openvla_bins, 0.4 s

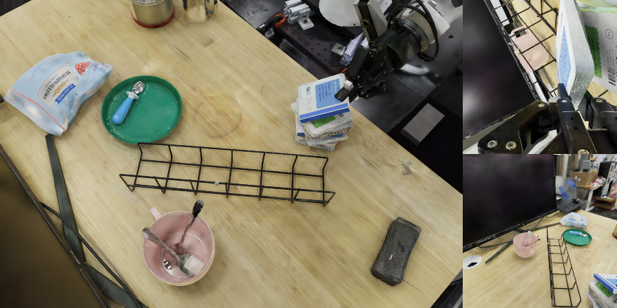R 223 -112 752, -70 71 6, 53 46 71, 13. Camera 757, 0 -45 -89

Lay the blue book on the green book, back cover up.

131 133 138 128 128 126 112
